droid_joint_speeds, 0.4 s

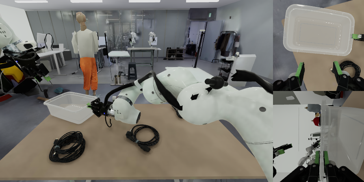R joints 32 48 18 -79 141 144 -70, 599 274 120, 41 91 0, 0 0 -100, 7. L joints -13 -8 27 -108 -15 115 35, 584 498 296, 30 -24 -92, -27 -95 16, 61. Camera -92 -30 535, 91 0 -41, 0 -100 0

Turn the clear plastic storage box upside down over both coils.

[-0.18, 0.04, -0.06, 0.00, -0.96, -0.42, 0.73, 1.00, 0.76, 1.20, 0.39, 1.16, -1.25, -1.52, 0.28, 0.42]
